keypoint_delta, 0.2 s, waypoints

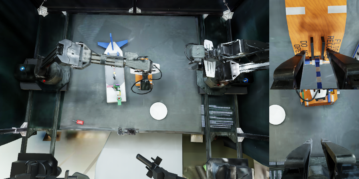R 252 706 238, -48 88 1, 3 0 100, 17. L 54 905 285, 0 98 20, -100 1 -3, 41. Camera 963, 0 98 18, 100 0 0

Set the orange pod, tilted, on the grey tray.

R500500500500500505500500496 L499503500492500500501502499
